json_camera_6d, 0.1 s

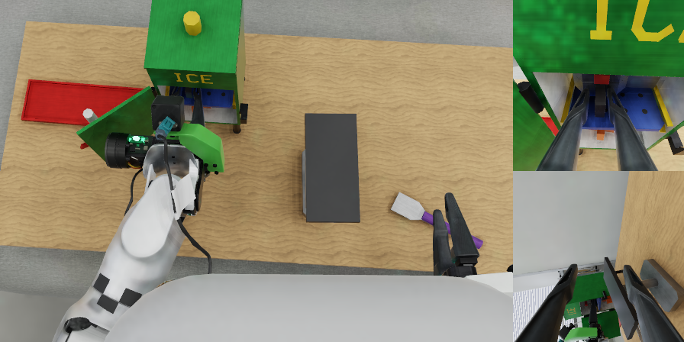R 213 48 629, -2 -88 48, 1 48 88, 40. L -82 -101 684, 7 -89 44, 100 6 -4, 18. Camera 811, 0 -24 -97
{"right": {"position": [0.213, 0.048, 0.629], "rotation": [1.000, -0.024, 0.004, 0.007, 0.478, 0.878], "gripper": 0.040}, "left": {"position": [-0.082, -0.101, 0.684], "rotation": [-0.014, -0.443, -0.896, 0.998, 0.056, -0.043], "gripper": 0.018}}

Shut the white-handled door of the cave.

{"right": {"position": [0.213, 0.048, 0.629], "rotation": [1.000, -0.024, 0.005, 0.008, 0.477, 0.879], "gripper": 0.041}, "left": {"position": [-0.085, -0.080, 0.675], "rotation": [-0.009, -0.444, -0.896, 0.998, 0.058, -0.039], "gripper": 0.019}}
